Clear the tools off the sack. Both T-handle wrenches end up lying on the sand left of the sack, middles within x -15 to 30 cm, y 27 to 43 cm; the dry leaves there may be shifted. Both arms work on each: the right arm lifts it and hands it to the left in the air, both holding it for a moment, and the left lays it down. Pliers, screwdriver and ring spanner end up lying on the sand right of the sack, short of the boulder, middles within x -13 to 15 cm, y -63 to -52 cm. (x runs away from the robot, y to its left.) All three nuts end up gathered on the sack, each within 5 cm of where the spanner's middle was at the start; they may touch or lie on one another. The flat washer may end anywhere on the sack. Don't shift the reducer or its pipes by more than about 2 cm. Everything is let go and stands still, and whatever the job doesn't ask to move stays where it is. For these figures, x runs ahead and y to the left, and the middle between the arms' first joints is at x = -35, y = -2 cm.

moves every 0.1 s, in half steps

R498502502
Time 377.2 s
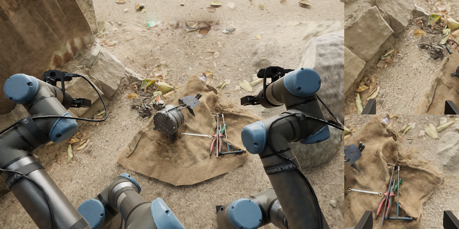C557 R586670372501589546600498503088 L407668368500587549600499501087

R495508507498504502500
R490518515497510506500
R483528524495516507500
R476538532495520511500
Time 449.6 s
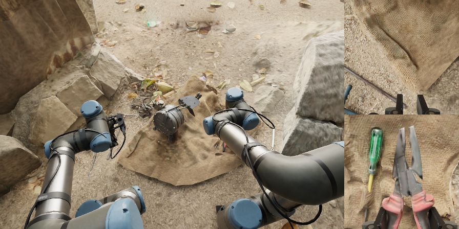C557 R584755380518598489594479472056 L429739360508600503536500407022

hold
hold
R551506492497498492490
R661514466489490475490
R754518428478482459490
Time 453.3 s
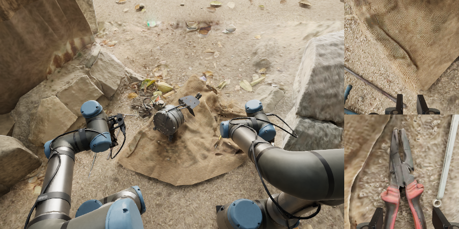C557 R626763367540589480589457485065 L429739360508600503536500407022

R481426510500500500489
R483412510500500500475
R483406510500500500485
R489438509502500500486
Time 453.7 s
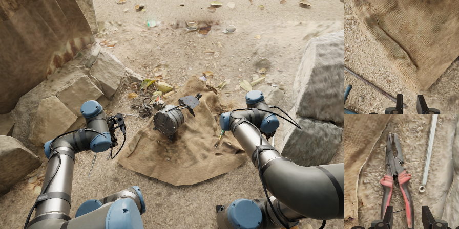C557 R622746369540589480589456485040 L429739360508600503536500407022

R495472506
hold
hold
hold
R489508509502502502500
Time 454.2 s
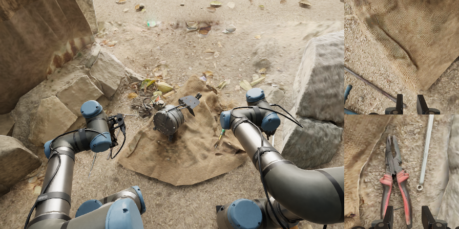C557 R622745369540590480589457484039 L429739360508600503536500407022

R462526536509508509500
R421550574520516520500
R386568604527522529500
R362576619528526535500
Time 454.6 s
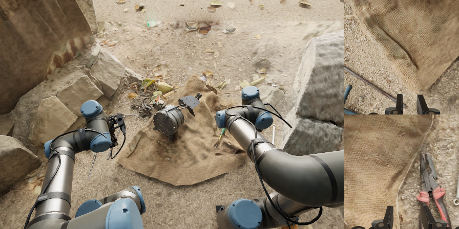C557 R606754383526596489591472470039 L429739360508600503536500407022

R354574618526526537500
R359566605524522537500
R382550581518518532500
R422532551510512521500
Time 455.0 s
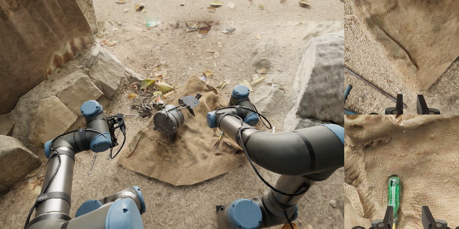C557 R583765401503600500590497456039 L429739360508600503536500407022

R465514524503506510500
R491504507
hold
hold
hold
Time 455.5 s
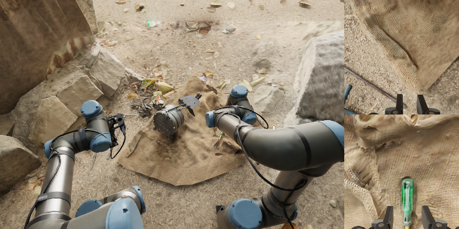C557 R580766402501600501589500454039 L429739360508600503536500407022

R502512500500500498488
R502522500498500496487
R504532498498502496488
R502532498496502496500
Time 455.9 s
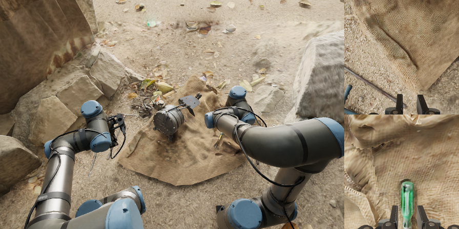C557 R580770403503600501589498454027 L429739360508600503536500407022

R502532498
R502532498
R500526500
R502522498
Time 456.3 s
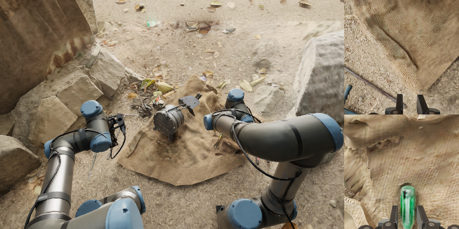C557 R581775403503600500588497453027 L429739360508600503536500407022

R502516498
R502512498
R500508498500500500473
R500504498500500500473
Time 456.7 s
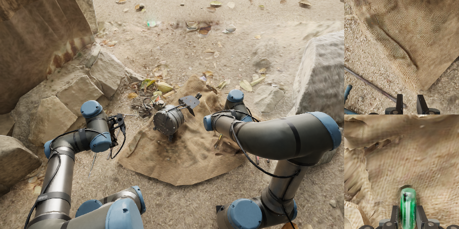C557 R581777403503600500588497453022 L429739360508600503536500407022

R500502496500500500475
R500502496498500500482
R500502496498500500482
R500502498500500500482
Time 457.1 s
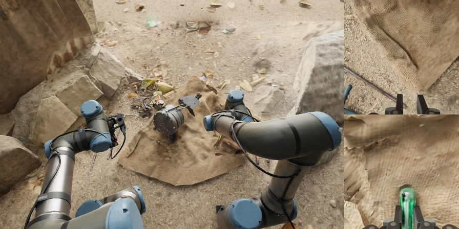C557 R581777403503600500588497453018 L429739360508600503536500407022

hold
hold
hold
hold
R500488498
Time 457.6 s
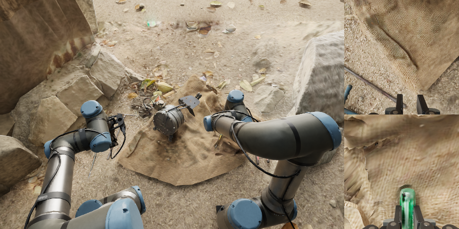C557 R581777403503600500588497453018 L429739360508600503536500407022

R500476498
R518450500
R534434504
R558420505
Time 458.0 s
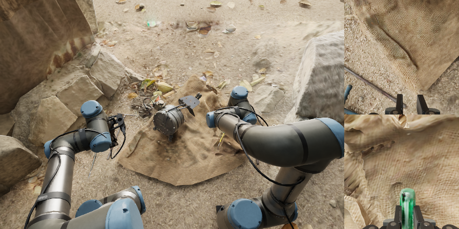C557 R584770402503600500588497453018 L429739360508600503536500407022

R568418504
R576414505
R574414504
R574414504
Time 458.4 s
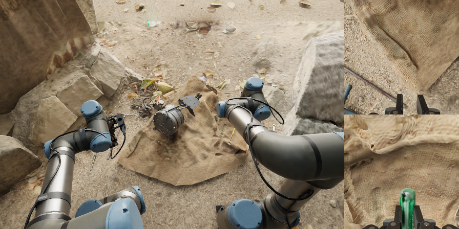C557 R598753403503600500588497453018 L429739360508600503536500407022

R574416502
R548446501
R520476502
hold
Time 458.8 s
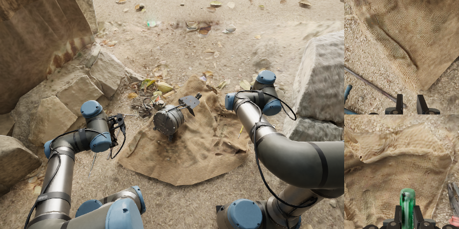C557 R606745403503600500588497453018 L429739360508600503536500407022

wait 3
R515502508498496496490
R556514522497486490490
R609528537492474483490
R650542545488464479490
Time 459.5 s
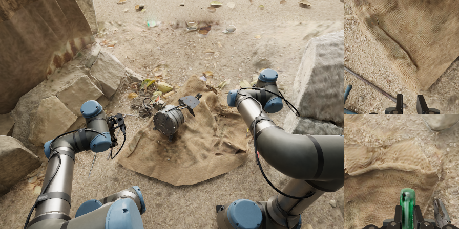C557 R618748408511599498592489463018 L429739360508600503536500407022

R662546541485462476490
R648546529484464480490
R603532516487476486490
R548516505493488495490
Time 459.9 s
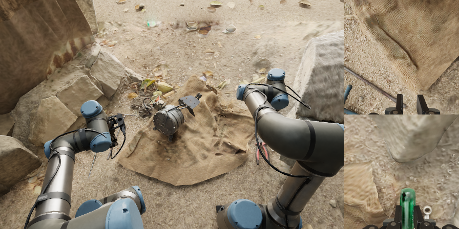C557 R642755413523597493596476484018 L429739360508600503536500407022

R512504499
hold
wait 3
R502510498
R504518498
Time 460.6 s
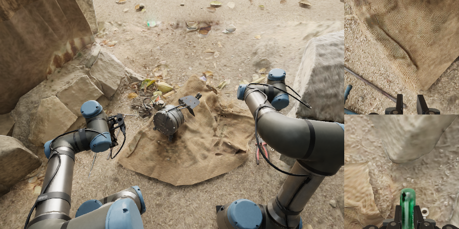C557 R643756413523597492596476485018 L429739360508600503536500407022

R506526497
R506528497
R506528497
R506528497
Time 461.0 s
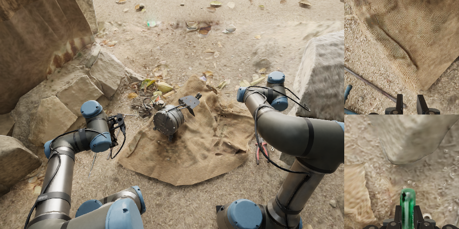C557 R644760412523597492596476485018 L429739360508600503536500407022

R506526497
R506528497
R506524497
R504520496
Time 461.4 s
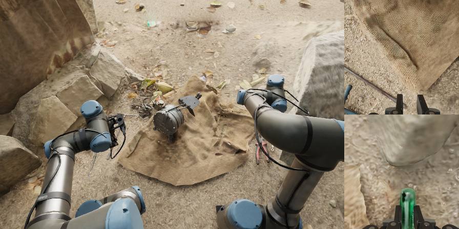C557 R645765412523597492596476485018 L429739360508600503536500407022

R504514496
R502512498
R502506498500500500514
R500504498500500500509
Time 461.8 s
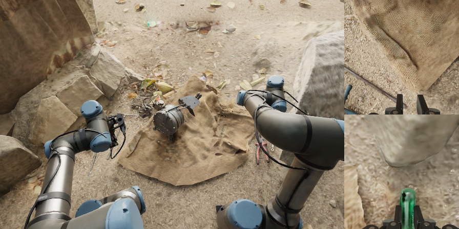C557 R645766412523597492596476485018 L429739360508600503536500407022

R500502498500500500509
hold
hold
hold
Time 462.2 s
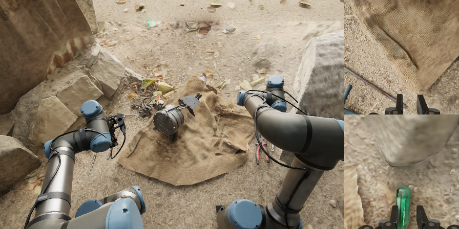C557 R645767412523597492596476485026 L429739360508600503536500407022

hold
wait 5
R496476502500500500505
R490450503500500500505
R487416507500500500536
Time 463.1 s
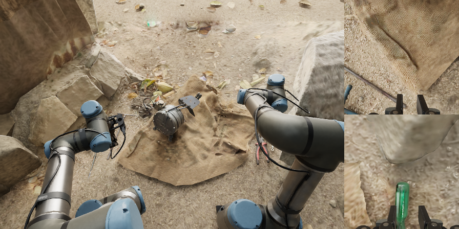C557 R644761411523597492596476485032 L429739360508600503536500407022

R487402507500500500532
R476392495500502500540
R464392482500506500539
R448398464500508500529
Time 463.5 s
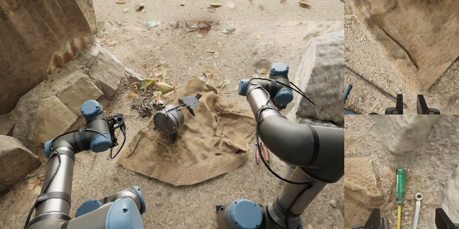C557 R640743409523597491595476483078 L429739360508600503536500407022

R443408455500510500515
R436416446500510500500
R434420444498510500500
R432420442498510502500
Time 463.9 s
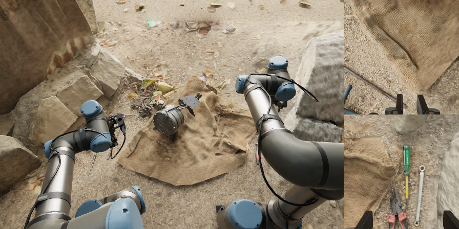C557 R628727400522597488594476477087 L429739360508600503536500407022

R434420442498510502500
R434420442498512502500
R434420444498512500500
R457448467500508500500
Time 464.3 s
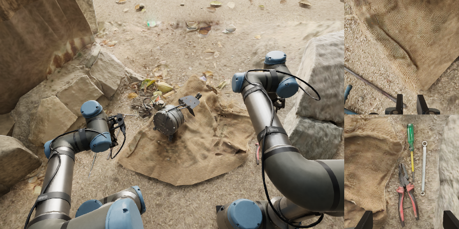C557 R617713389521597485592476470087 L429739360508600503536500407022

R481476488
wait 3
L506502503
L521508506496500502500
L545514513494500503500
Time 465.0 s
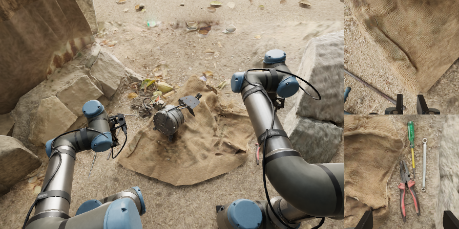C557 R616712388521597485592476470087 L432740361508600502536499407022

L570522520489500507500
L592530521489500511500
L615540519486500515500
L632548511488500517500
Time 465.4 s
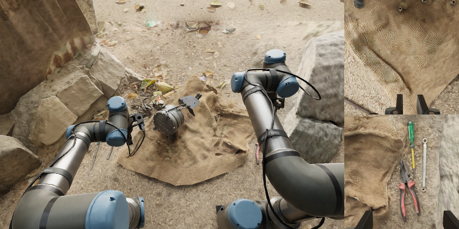C557 R616712389521597486592476470087 L449746364501600494536494407022

L645554502492500519500
L652560489496502522500
L653564479500502522500
L647564468501502522500
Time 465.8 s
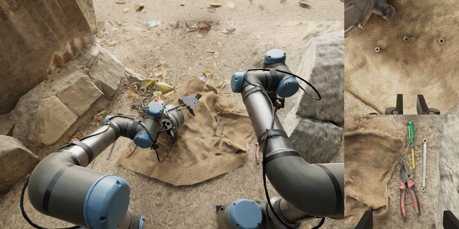C557 R616712389521597486592476470087 L473756363489599491536495407022

L633562461504502521500
L612554456504502517500
L585542461505502513500
L551526474505500507500
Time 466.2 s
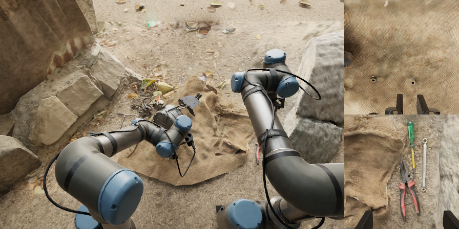C557 R616712389521597486592476470087 L496766355477597494535502406022

L523512491
L506504499
hold
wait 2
L496514500494500499500
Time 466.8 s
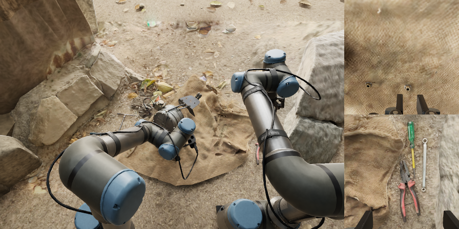C557 R616712389521597486592476470087 L498768354476597495536503407022

L488542499483496494500
L484554498479496492500
L488536499487496494500
L496512500
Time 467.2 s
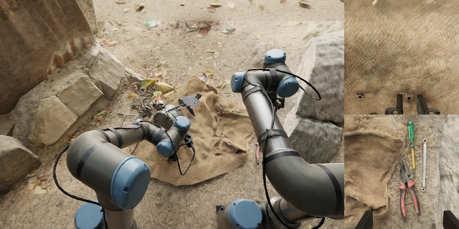C557 R616712389521597486592476470087 L496775354480597485537493407022

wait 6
L498500500
L498502500
hold
hold
L498502498
hold
L500502500
L500502500
hold
hold
L500502500
L500504500
hold
